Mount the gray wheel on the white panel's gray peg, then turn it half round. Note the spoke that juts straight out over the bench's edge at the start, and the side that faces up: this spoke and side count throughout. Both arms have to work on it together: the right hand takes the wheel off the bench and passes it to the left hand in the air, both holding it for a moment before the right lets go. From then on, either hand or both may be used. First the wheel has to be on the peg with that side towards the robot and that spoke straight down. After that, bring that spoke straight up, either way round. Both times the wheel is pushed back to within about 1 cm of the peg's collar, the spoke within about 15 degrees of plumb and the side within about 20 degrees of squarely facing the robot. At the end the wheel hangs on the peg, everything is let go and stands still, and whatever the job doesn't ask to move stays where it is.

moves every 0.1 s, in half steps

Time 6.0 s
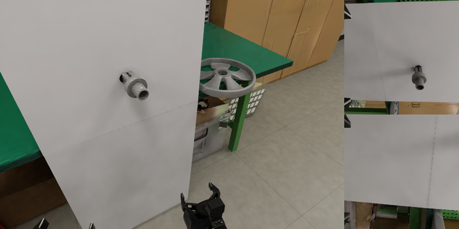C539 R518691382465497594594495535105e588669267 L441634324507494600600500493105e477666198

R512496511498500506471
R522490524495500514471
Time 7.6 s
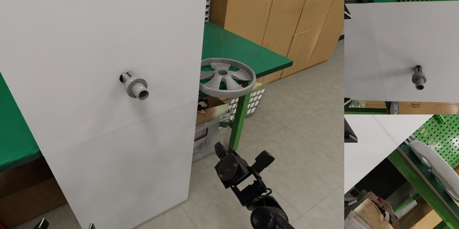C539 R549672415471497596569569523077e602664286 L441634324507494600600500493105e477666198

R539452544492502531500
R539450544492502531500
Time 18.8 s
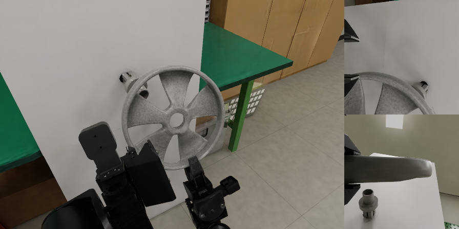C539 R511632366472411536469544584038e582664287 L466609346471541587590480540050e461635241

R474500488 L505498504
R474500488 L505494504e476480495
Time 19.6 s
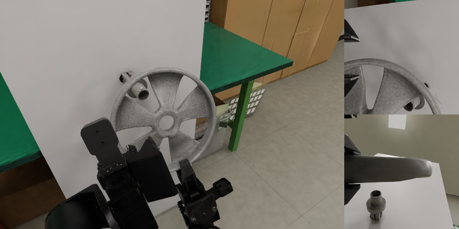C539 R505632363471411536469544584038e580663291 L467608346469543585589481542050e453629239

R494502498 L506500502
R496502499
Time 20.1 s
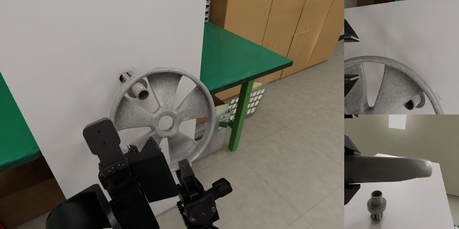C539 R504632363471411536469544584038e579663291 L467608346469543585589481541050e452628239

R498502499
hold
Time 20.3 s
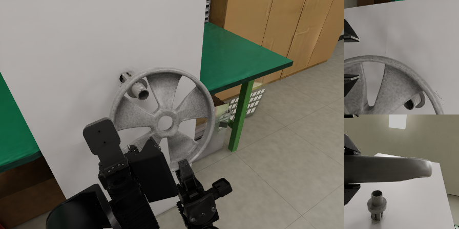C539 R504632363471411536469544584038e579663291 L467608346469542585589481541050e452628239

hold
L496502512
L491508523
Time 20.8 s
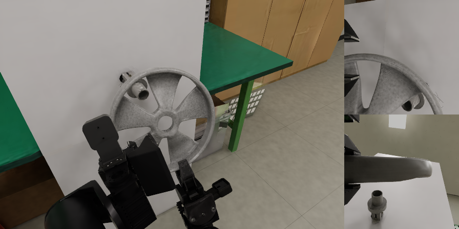C539 R504632363471411536469544584038e579663291 L466609351470542586589480541050e451626239

L485512526
L492510517
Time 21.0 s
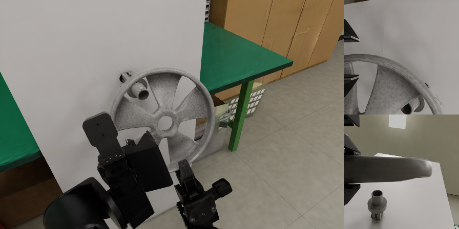C539 R504632363471411536469544584038e579663290 L465611353469542585589481541050e450624239

L493508512500500500500
L495506514e486482495
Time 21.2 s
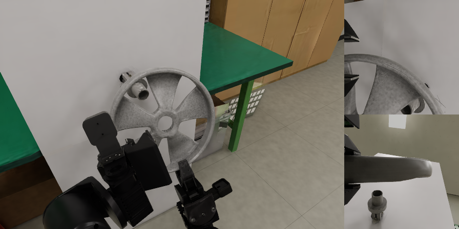C539 R504632363471411536469544584038e579663290 L464611354470542586589481541050e450624239

L492506514e484478495
L490506513
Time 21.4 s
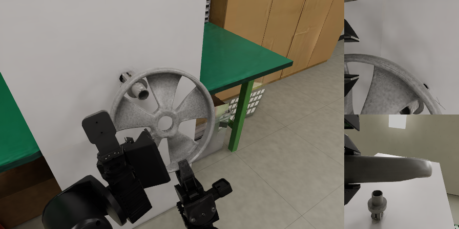C539 R504632363471411536469544584038e579663290 L464611356470542586589481541050e448621239

L496506509
L496506509
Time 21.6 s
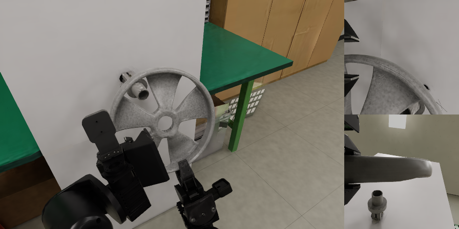C539 R504632363471411536469544584038e579663290 L463612357470542586589481541050e448620239

L496506512
L496504509e488484496
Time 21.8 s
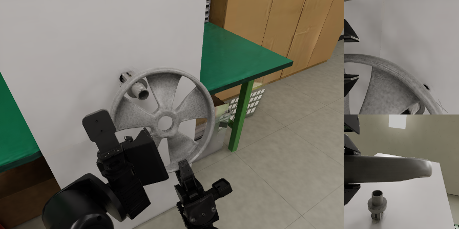C539 R504632363471411536469544584038e579663290 L463612358470542586589481541050e448620239

L498502503e488484493
hold
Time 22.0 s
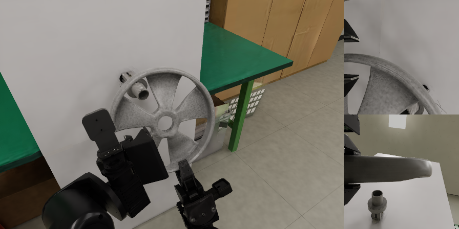C539 R504632363471411536469544584038e579663290 L463612359470542586589481541050e447618239

hold
hold
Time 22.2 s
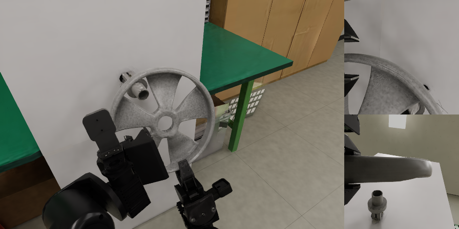C539 R504632363471411536469544584038e579663290 L463612359470542586589481541050e447618239

hold
L497502500502500501460
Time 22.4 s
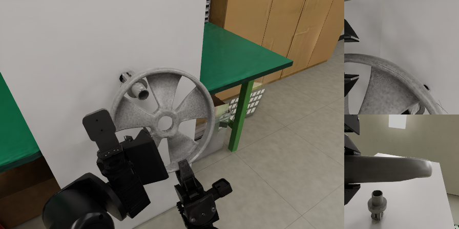C539 R504632363471411536469544584038e579663290 L463612359470542586589481541043e447618239

L498502503502500501460
L499504502500500500463
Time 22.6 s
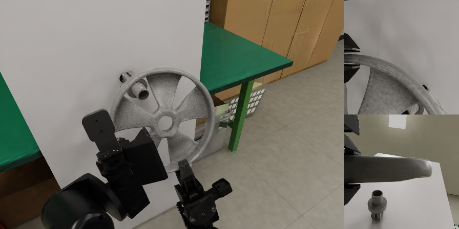C539 R504632363471411536469544584038e579663290 L462612359469541586589481541018e447618239

L499504502500500500481
L499504502500500500486
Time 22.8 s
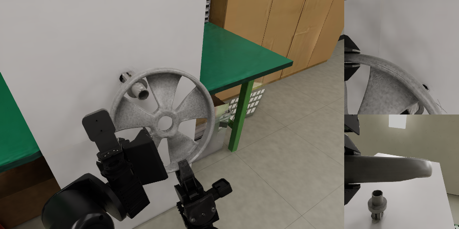C539 R504632363471411536469544584038e579663290 L462612359470541586590481540014e447618239

L499504502500500500486e492492497
L497504500500498500486e492492497
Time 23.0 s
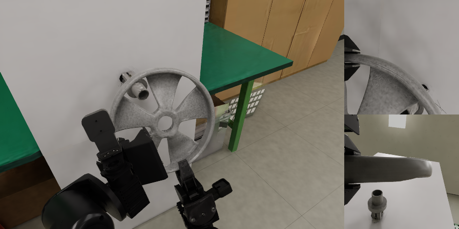C539 R504632363471411536469545584038e579663290 L463612359470541586589480540014e447617239

hold
hold
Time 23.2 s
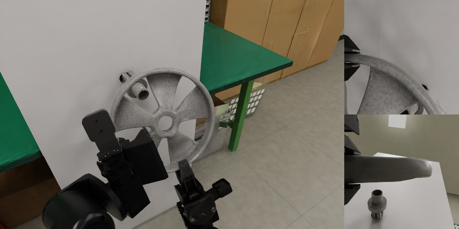C539 R504632363471411536469545584038e579663290 L463612359470541586589481541014e446617239

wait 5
R500500500500500500537
R500500500500500500537
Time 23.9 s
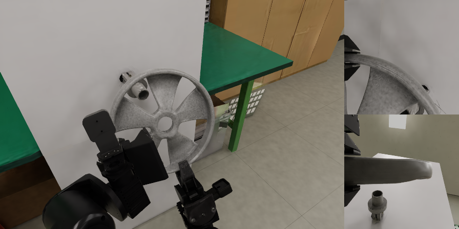C539 R504632363471411536469544584042e579663290 L462613359469541586589481541014e446617239

R504512498498500499531
R508528496494502498512 L506490502
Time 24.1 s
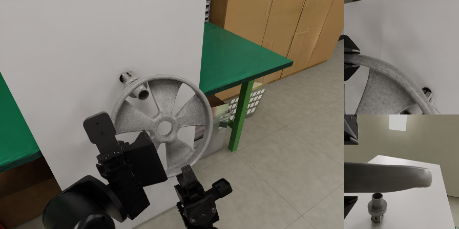C539 R504632362471411535469543585073e580663290 L462614359468542585589482542014e446617238

R509550494484500495500e528506493 L506488502
R509564492476498492500e536508489 L506490502e491484496
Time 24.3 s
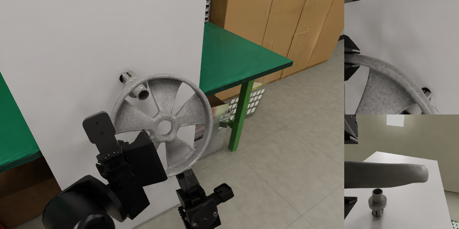C539 R505635362472412539469546583074e581663290 L462614359468542585589482542014e446617238

R487546500470496487500 L498476509505502506490e490474500
R472524517462498487500 L489464514508500516490
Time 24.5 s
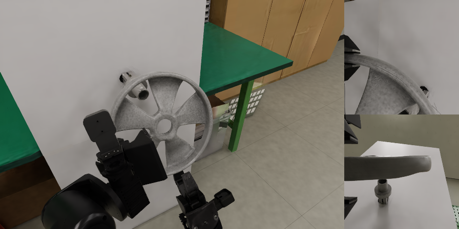C539 R503640362466420550471559575074e585664288 L461612360467539586590484541014e445614238

R464498525463496490500 L485450521511498523490
R461492529461496489500 L484442525511498528490
